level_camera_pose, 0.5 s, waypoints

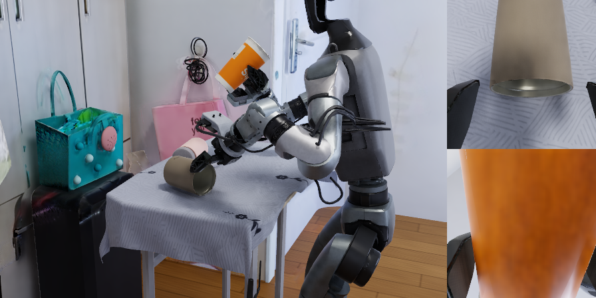R 53 153 1398, -45 -72 -52, 46 32 -83, 71. L -33 357 1140, -54 65 53, 70 0 71, 80. Camera 431, 0 27 96, 100 -1 0
R513538600455428448546532417071 L492589535446565553570500571080

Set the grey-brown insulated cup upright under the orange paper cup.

R513538599456428447547532418069 L492589535446565553570500571082
